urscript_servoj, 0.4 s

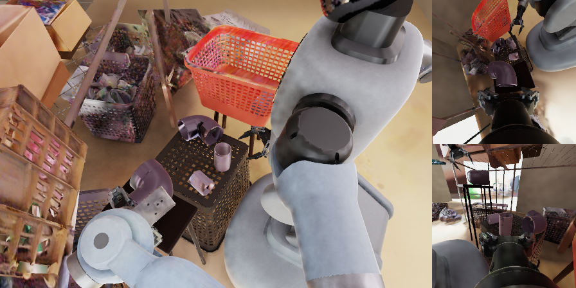R joints -105 50 13 103 9 25 -11, 231 -109 438, 67 66 -33, 71 -70 4, 94. L joints 140 -33 -110 -127 -10 -16 63, 290 357 694, 40 -39 -83, -84 21 -50, 103. Camera -7 522 1334, 30 -53 -79, -87 -49 0
servoj([-1.8320, 0.8808, 0.2350, 1.7995, 0.1575, 0.4308, -0.1899]) # right
rq_move(23) # right
servoj([2.4456, -0.5682, -1.9235, -2.2237, -0.1662, -0.2752, 1.1020]) # left
rq_move(0) # left

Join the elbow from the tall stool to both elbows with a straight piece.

servoj([-1.7909, 0.9240, 0.2078, 1.7439, 0.1840, 0.4583, -0.2077]) # right
